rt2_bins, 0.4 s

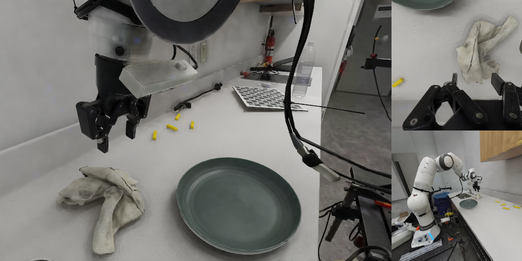R 701 276 142, 24 6 -97, -2 100 5, 65. Camera 399 485 335, 45 -77 -45, -86 -51 0

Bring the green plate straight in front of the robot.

0 71 70 111 156 143 120 66
